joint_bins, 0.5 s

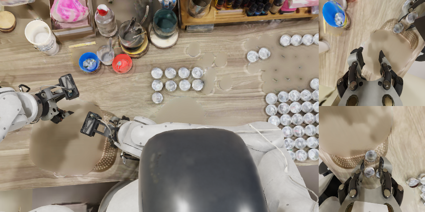R joints -39 -89 -2 -83 -45 19 59, 267 185 34, 17 40 -90, 92 -38 0, 43. L joints 26 -10 0 -103 38 -32 -22, 338 324 102, 19 -41 -89, -91 -42 0, 42. Camera 139 39 1342, 16 0 -99, -1 -100 0

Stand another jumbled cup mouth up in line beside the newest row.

125 121 127 143 128 123 120 92 128 128 128 128 128 128 128 89
